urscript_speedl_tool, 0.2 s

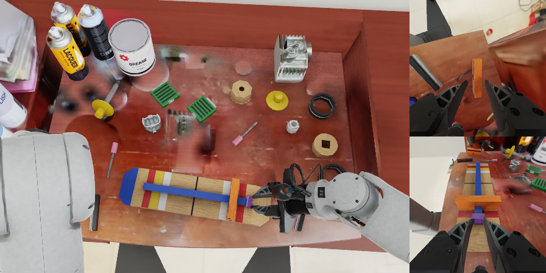R 119 918 200, -72 69 11, 15 1 99, 23. L -368 908 240, -20 98 10, -87 -22 44, 41. Camera 972, 0 93 38, 100 0 0

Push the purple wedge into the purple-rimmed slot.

speedl(in_tool([-0.004, 0.000, 0.006, 0.00, 0.00, 0.00]), a=5) # right
rq_move(255) # right
speedl(in_tool([0.000, 0.000, 0.000, 0.00, 0.00, 0.00]), a=5) # left
rq_move(124) # left
